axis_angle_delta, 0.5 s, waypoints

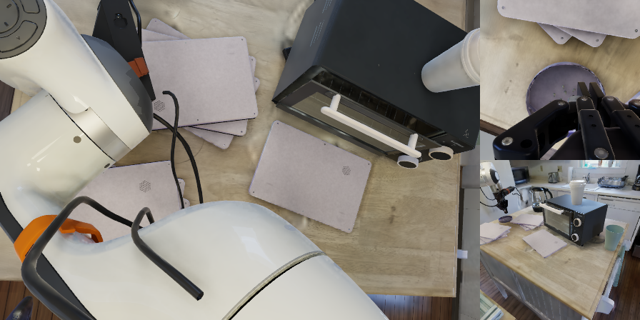R 613 291 86, 7 -6 -100, -96 -29 -5, 8. Camera 454 202 735, 7 -26 -96, -3 -97 26

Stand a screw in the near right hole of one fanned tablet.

position: -1.6 2.8 -1.4; rotation: 0.50 0.85 -0.14 4.5; gripper: 0.8
